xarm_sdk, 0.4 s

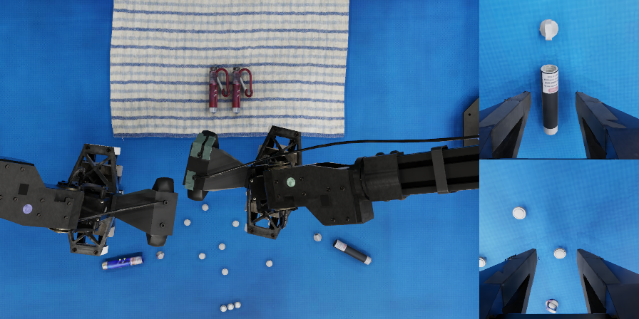R -56 -67 28, 0 1 -100, 97 -24 0, 29. L -74 182 20, 0 0 -100, -99 14 0, 33. Camera -20 -14 860, 0 -1 -100, -2 -100 1
right.set_servo_cartesian([-55.9, -67.3, 27.6, -180.0, -0.6, 75.8])
right.set_gripper_position(418)
left.set_servo_cartesian([-74.2, 182.1, 20.5, -179.9, 0.2, -98.2])
left.set_gripper_position(475)

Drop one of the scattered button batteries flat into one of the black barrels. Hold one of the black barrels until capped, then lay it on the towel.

right.set_servo_cartesian([-55.9, -72.8, 13.0, -180.8, 0.7, 75.8])
right.set_gripper_position(411)
left.set_servo_cartesian([-71.8, 182.8, 11.0, -179.9, 0.9, -97.9])
left.set_gripper_position(461)
